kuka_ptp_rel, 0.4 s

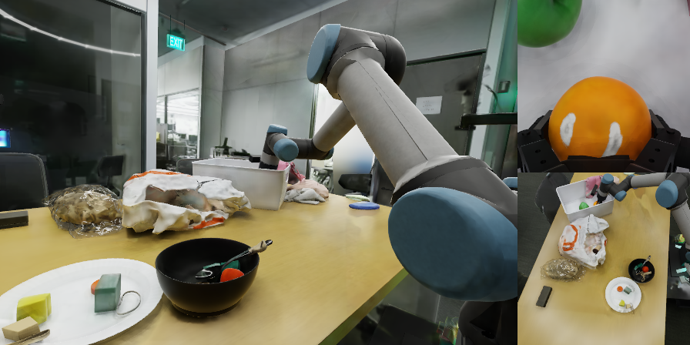R joints -216 -42 75 -137 -84 -23, 744 -344 32, 26 -6 -96, -22 -98 0, 70. Camera 103 481 271, 62 -77 -13, -77 -63 7

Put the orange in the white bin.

GRIP(31.1)
